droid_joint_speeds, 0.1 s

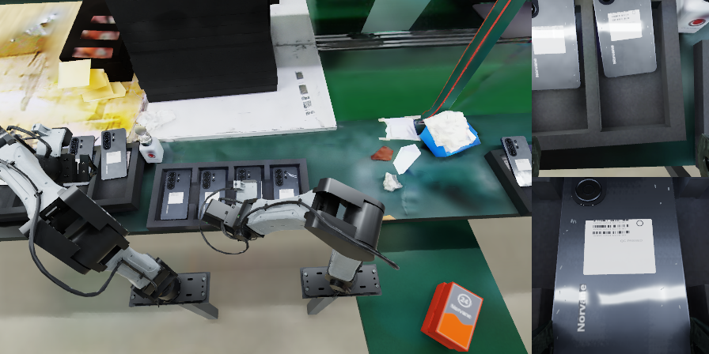R joints 67 94 46 -26 34 62, 207 14 39, 60 -1 -80, -1 -100 1, 78. L joints 49 91 85 -67 20 46, 268 451 201, 45 -2 -89, 0 -100 2, 98. Camera -157 -39 880, 49 0 -87, -4 -100 -2

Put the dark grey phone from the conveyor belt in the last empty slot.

[-0.01, 0.00, 0.01, -0.04, 0.04, -0.01, 0.05, 0.00, 0.00, 0.00, 0.00, 0.00, 0.00, 0.00]
